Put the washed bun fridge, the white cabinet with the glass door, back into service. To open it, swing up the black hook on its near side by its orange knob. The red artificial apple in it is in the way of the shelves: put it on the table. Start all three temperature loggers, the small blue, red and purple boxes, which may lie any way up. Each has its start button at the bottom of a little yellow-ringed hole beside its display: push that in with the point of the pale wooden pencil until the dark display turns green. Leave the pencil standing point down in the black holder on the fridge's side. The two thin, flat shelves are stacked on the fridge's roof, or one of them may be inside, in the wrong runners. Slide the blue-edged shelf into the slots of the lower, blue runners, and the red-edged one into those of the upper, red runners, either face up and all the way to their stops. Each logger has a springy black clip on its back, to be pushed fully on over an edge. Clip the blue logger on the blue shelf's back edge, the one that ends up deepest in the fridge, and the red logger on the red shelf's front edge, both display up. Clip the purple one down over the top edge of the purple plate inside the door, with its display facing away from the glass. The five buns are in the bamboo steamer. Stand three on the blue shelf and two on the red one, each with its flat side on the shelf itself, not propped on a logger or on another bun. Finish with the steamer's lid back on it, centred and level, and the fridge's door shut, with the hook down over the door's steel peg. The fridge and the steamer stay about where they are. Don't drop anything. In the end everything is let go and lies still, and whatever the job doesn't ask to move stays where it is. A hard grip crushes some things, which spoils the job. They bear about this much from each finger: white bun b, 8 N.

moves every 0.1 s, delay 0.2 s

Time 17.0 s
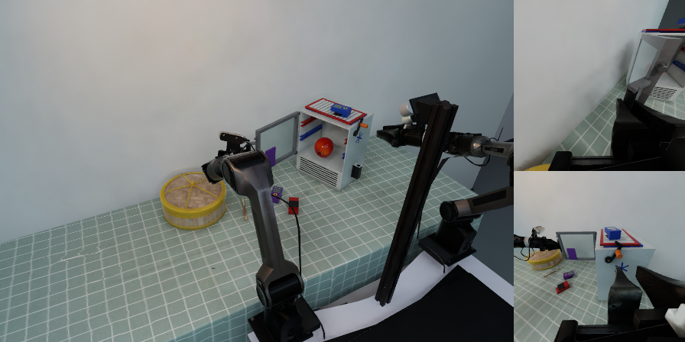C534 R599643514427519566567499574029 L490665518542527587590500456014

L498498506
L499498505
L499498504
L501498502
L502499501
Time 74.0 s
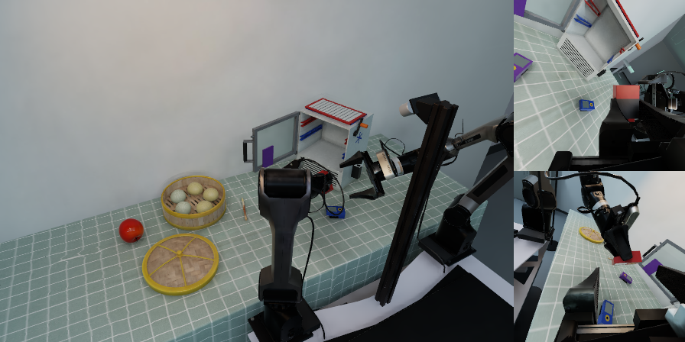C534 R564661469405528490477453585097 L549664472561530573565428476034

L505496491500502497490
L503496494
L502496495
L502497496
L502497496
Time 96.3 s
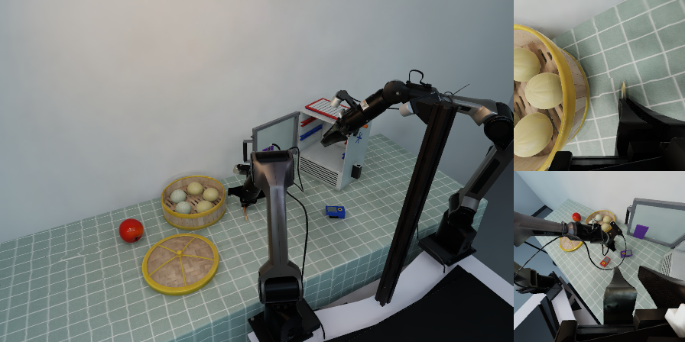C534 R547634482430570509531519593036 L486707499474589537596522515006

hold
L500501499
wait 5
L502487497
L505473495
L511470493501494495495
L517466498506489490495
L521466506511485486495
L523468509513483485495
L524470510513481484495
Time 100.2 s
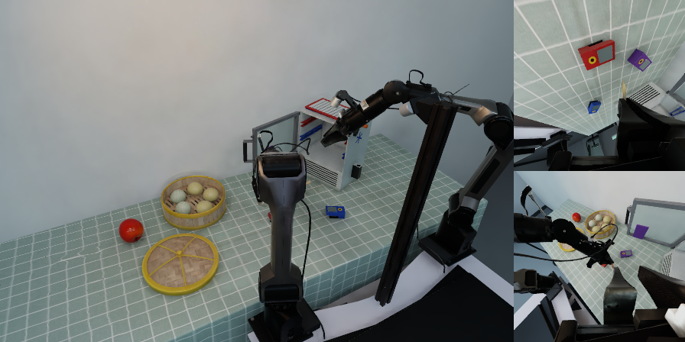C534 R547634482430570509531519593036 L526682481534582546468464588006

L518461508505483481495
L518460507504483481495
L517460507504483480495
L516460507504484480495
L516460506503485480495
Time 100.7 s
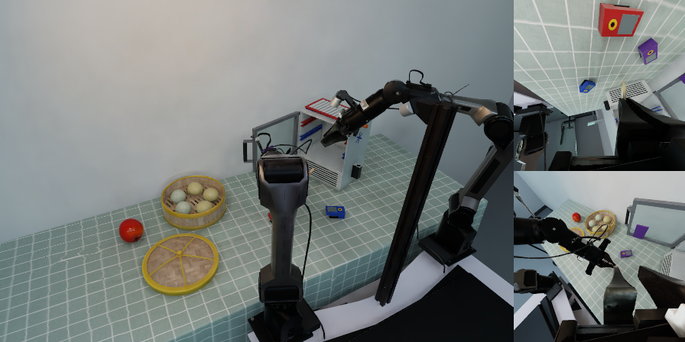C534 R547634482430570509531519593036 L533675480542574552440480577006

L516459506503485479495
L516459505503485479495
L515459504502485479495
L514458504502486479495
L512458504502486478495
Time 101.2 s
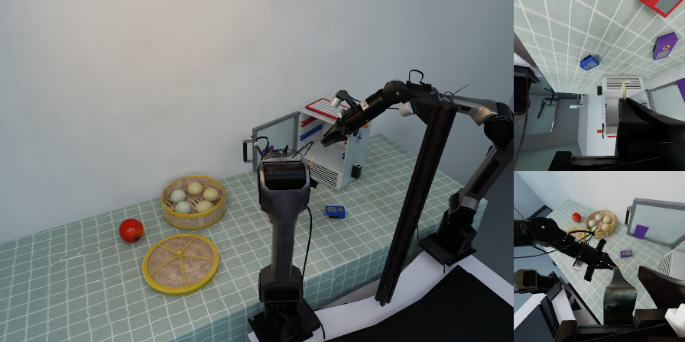C534 R547634482430570509531519593036 L538667480550564559422503563006

L512458503502486478495
L512458502501487478495
L509464503503491485495
L506471503504495492495
L504476504505498497495
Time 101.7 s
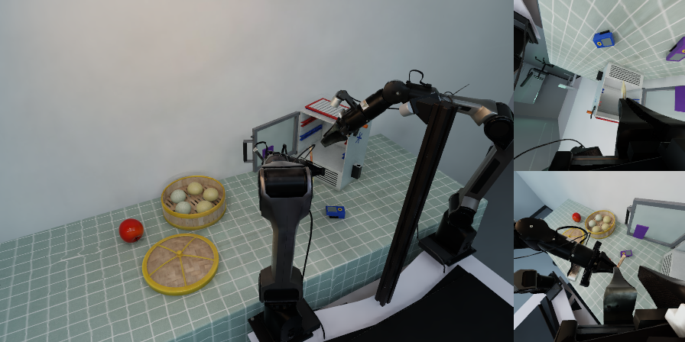C534 R547634482430570509531519593036 L542659480554553565416529547006

L503478504506499499495
L503478504506499499495
L503479504506499499495
L502481504505499500495
L500486504504499500495
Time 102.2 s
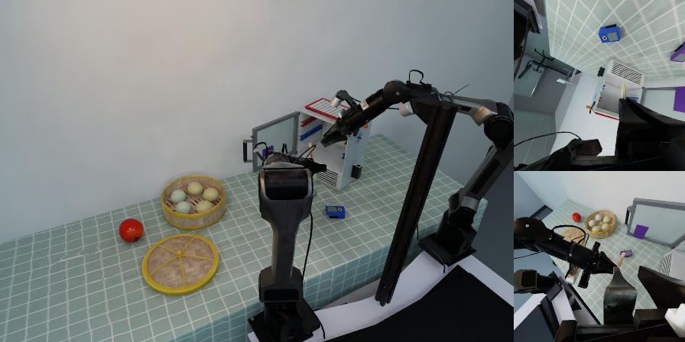C534 R547634482430570509531519593036 L543657479555551566417531546006

L498492504503499500495
L498497503
L498500502
L498500501
hold
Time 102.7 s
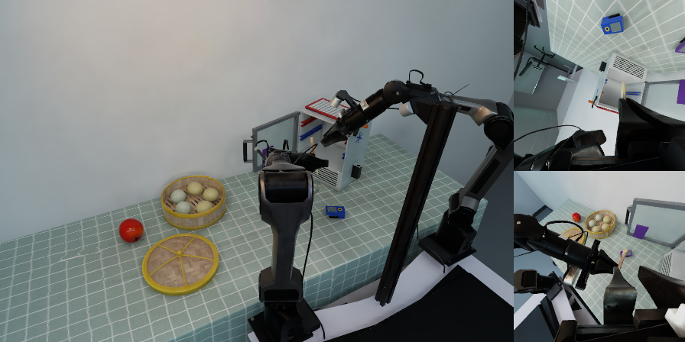C534 R547634482430570509531519593036 L543653480555548568417530546006

hold
hold
R495503501501507498500
R490506502503514496500
R485510504503517496500
R484514507503516496500
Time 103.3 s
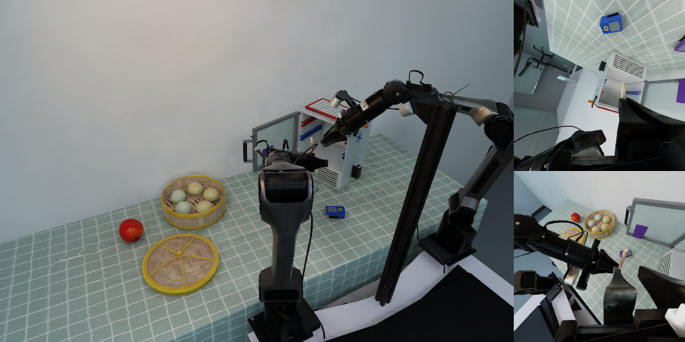C534 R546634482431571513536517592036 L543653480555548568416529547006

R486514508502513497500
R491510506502508498500
R493508505501504499500
R494507505
R493508505
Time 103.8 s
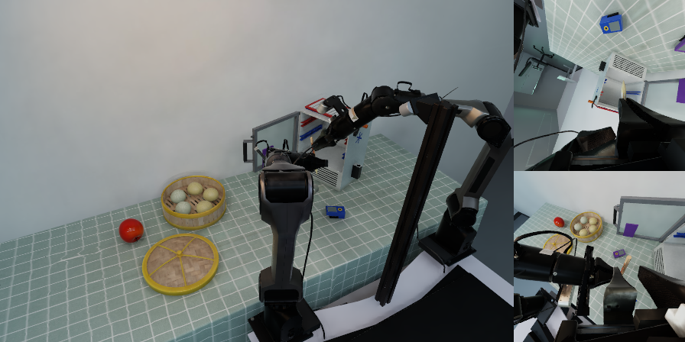C534 R542638484437573527551513585036 L543653480555548568416529547006

R493509505
R493510505
R495508504
R496507504
R497507504
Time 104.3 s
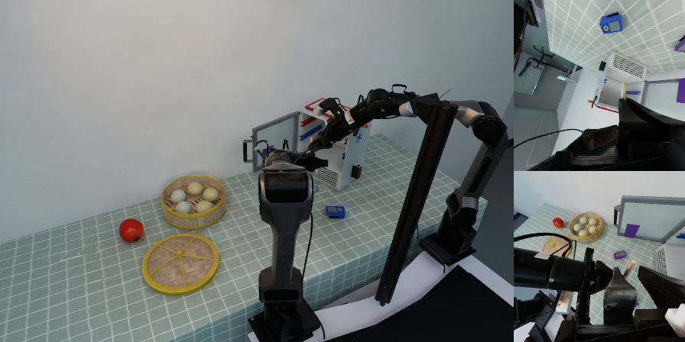C534 R539640484437573526551513585036 L543653480555548568416529547006

R498506504
R499505504
R500505504
R500504504
R500504503500501499464
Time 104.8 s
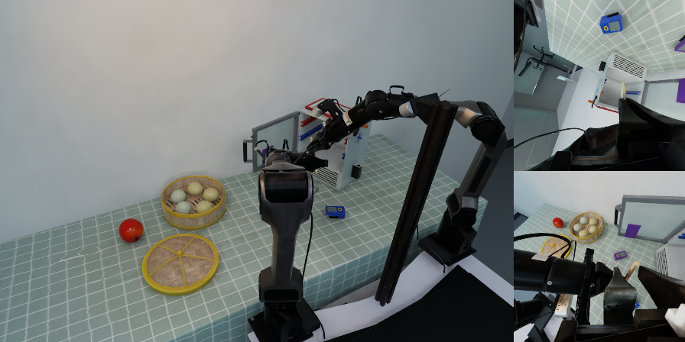C534 R539641484437573526551513585036 L543653480555548568416529547006

R500504502500501499464
R500503502500500499479
R500502501500500499494
R500502499500500499494
R500502499500500499494
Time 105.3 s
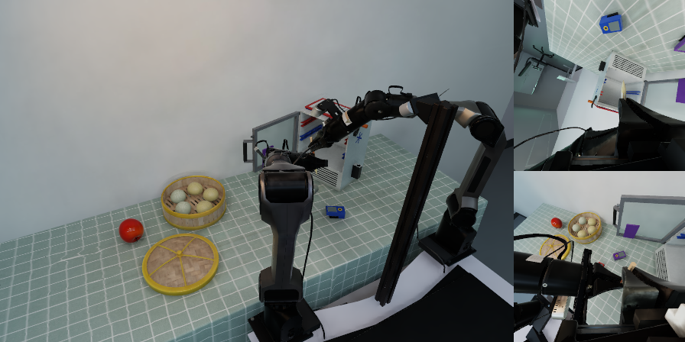C534 R539641485437573527551512585006 L543653480555548569416529546006

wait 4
L500500500500500500529
L500500500500500500529
L500500500500500500520
R501498500
R501497500
R500497500
R500497500
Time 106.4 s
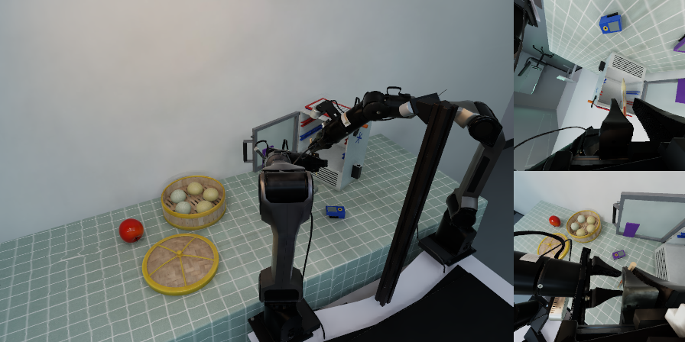C534 R539642486438574527551512585006 L543653480555548569416529546034

R500498500 L491494491
R500498499 L481487481499499501500
R500498499 L479486477
R500498500 L473496477496500501500
R500498500 L468506479493499500500
R500498500 L466510481492499500500
L464514484491499500506
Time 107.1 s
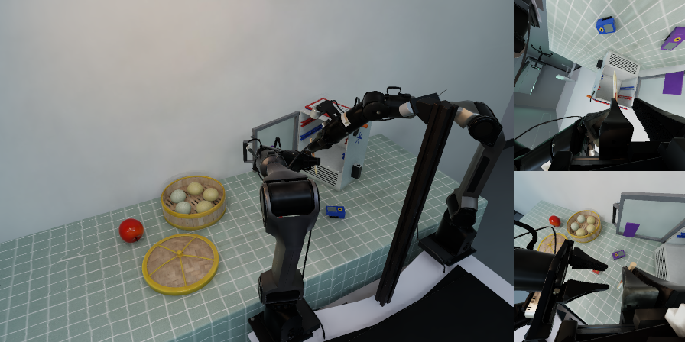C534 R539642486438574527551512585006 L533648474553549570415529544034

L463516487491499500506
L462518489490498500500
L474514493493499501500
R489509500503497503494 L475518495492500501506
R477519499506494505494 L472522497491499501506
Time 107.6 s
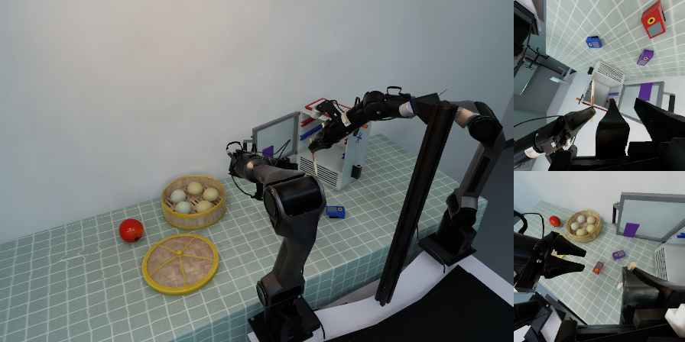C534 R539642486438574527551512585006 L517653469550556567413533537039

R468528499508492506494 L466527497490498500500
R475527499507494503494 L475521497493499500500
R476531496507492502494 L479525499493499500506
R475534492507490503494 L479530502491499500506
R471538489508488505494 L476537503490498501500
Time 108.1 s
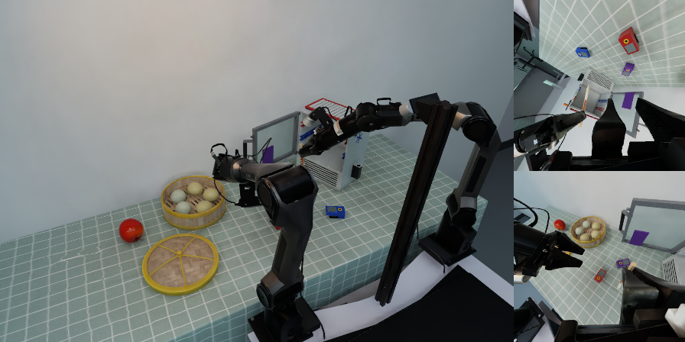C534 R530648486431566528544508589006 L507661468547562563412536531047

R480531491506491503494 L481528502492498501500
R483530488505490503494 L482530504493498502510
R483532483504489504494 L482534506492498502510
R480537479505486505494 L480541508491497502506
R486530483504489503494 L485531506493498502500
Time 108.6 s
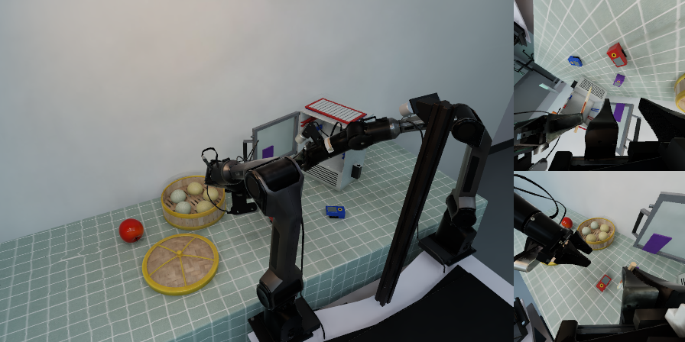C534 R521658482422559523532505595006 L501673470547568556412540525059

R490528483503490502494 L486530505494498502500
R492526483503491503494 L486529505494498501500
R492527483503491503494 L486530505493498501500
R494527484503492502494 L487527505494498501500
R495524486501493502494 L489523504495498502500
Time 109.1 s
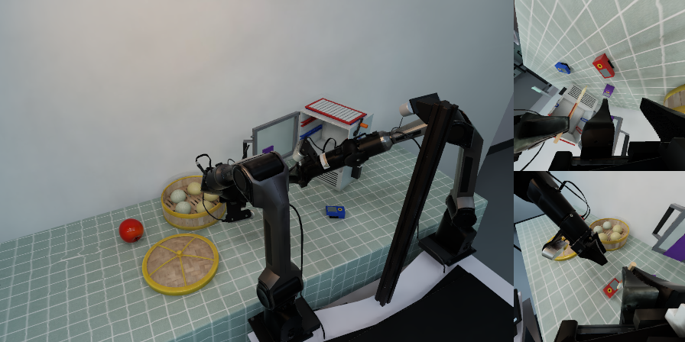C534 R516667475416553515518501598006 L496685472545573551411542519060

R497519490500495501494 L491517502496498501500
R499518493 L494511501497499501500
R501518496 L496506500
R501519497 L497505500
R502520498 L497505500
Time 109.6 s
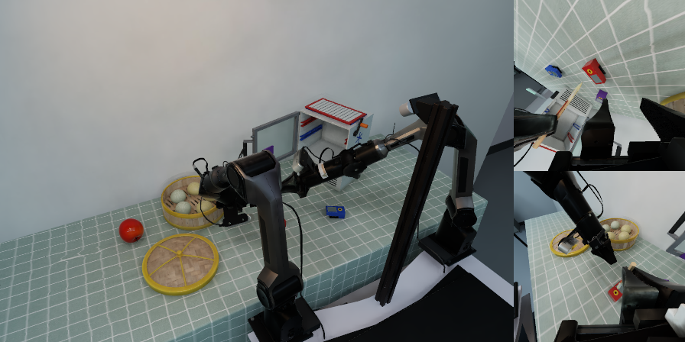C534 R515672472414550510512500599006 L493690473543575549410541516060

R502520498 L497505500
R502519498 L498504500
R502516498 L499502500
R502514498
R502512498
